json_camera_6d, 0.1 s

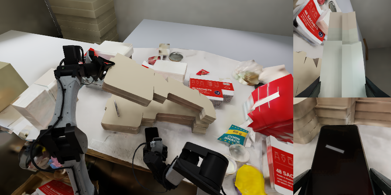R 38 264 812, -10 -39 91, 100 -6 8, 78. L -177 -149 723, 65 -25 72, 45 -64 -63, 45. Camera 817, 0 -68 -73
{"right": {"position": [0.038, 0.264, 0.812], "rotation": [-0.020, -0.918, -0.396, 0.995, -0.057, 0.081], "gripper": 0.078}, "left": {"position": [-0.177, -0.149, 0.723], "rotation": [-0.610, -0.730, 0.307, 0.447, -0.637, -0.628], "gripper": 0.045}}

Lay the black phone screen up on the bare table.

{"right": {"position": [0.048, 0.280, 0.823], "rotation": [-0.041, -0.925, -0.379, 0.997, -0.064, 0.049], "gripper": 0.071}, "left": {"position": [-0.177, -0.156, 0.718], "rotation": [-0.600, -0.753, 0.271, 0.457, -0.601, -0.656], "gripper": 0.001}}
